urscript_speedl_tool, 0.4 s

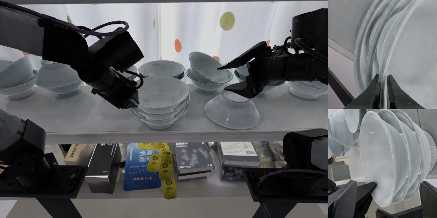R 173 215 446, -51 38 77, 39 90 -19, 59. L -93 287 429, 10 74 67, 57 -59 57, 5. Camera 408, -1 59 81, 100 1 0

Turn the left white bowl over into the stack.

speedl(in_tool([0.000, 0.006, -0.001, -0.03, 0.04, -0.11]), a=5) # right
rq_move(0) # right
speedl(in_tool([0.002, 0.001, -0.006, 0.00, 0.00, -0.01]), a=5) # left
rq_move(196) # left
